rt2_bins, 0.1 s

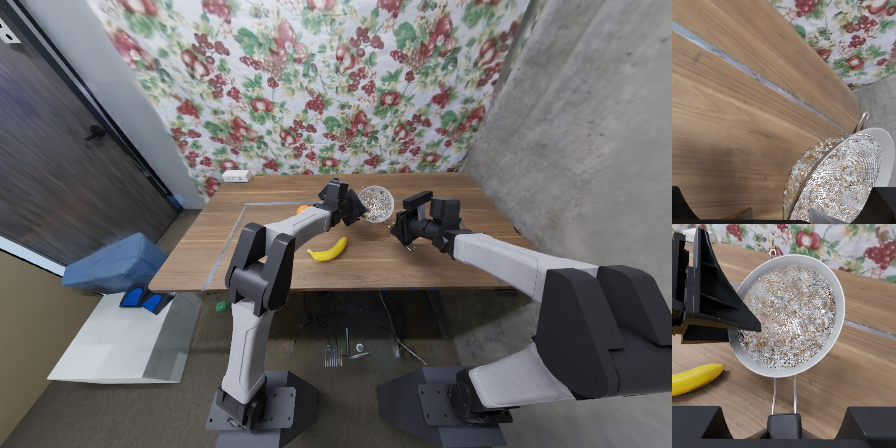R 444 -171 127, 76 45 -47, 50 -87 -2, 27. L 528 -62 128, 70 -50 -50, 4 -68 73, 50. Camera 5 41 634, 69 0 -73, -2 -100 -2

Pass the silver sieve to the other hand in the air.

0 128 128 128 128 128 128 255 128 128 128 127 128 129 224
